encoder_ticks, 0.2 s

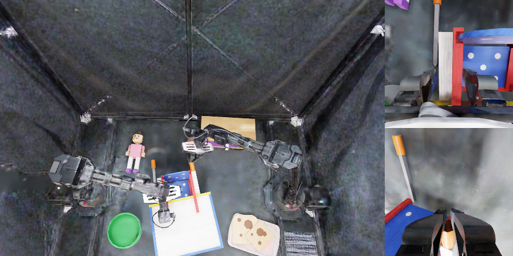R joints -28 19 -2 30 66 36, 138 -7 123, -34 34 -88, 17 -89 -42, 2. L joints -7 6 14 10 75 66, -12 115 123, 15 7 -99, 22 -97 -3, 49. Camera -231 -23 1260, 43 1 -90, 2 -100 0
1724,2267,2028,2389,2798,2454,2,1971,2113,2208,2157,2901,2800,49

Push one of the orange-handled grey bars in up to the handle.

1707,2240,1982,2387,2849,2463,2,1968,2107,2188,2155,2925,2801,50
